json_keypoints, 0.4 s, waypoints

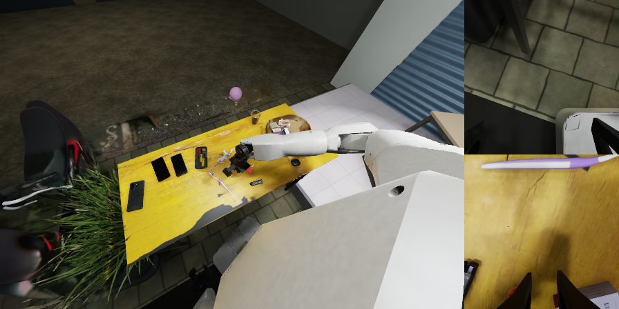R 390 -253 83, 3 15 -99, 100 -5 2, 22. L 190 305 -374, 58 1 -82, 0 -100 -1, 89. Base. Head -45 60. Camera 186 0 825, 35 -36 -86, -71 -70 1
{"right": {"points": [386.0, -271.2, 201.3, 368.7, -252.1, 82.3, 410.6, -254.2, 83.2]}, "left": {"points": [120.5, 304.3, -276.5, 189.9, 250.6, -374.9, 189.5, 360.0, -374.1]}, "base": [0.0, 0.0, 0.000], "head": [-0.788, 1.043]}

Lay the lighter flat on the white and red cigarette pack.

{"right": {"points": [252.8, -324.4, 188.0, 242.2, -300.2, 69.1, 278.8, -320.3, 69.1]}, "left": {"points": [120.5, 304.2, -276.4, 189.9, 250.7, -374.9, 189.4, 360.0, -374.0]}, "head": [-0.788, 1.040]}
